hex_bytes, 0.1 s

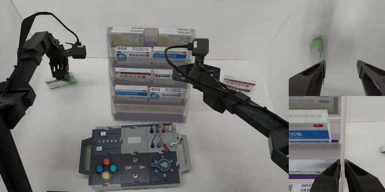R 169 635 467, 3 71 70, 100 -1 -4, 4. L -321 715 510, 5 100 3, 21 2 -98, 48. Camera 862, 0 87 50, 100 0 0

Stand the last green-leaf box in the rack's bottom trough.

800800800800800800FFF7A07A68487FC7EA7DE440
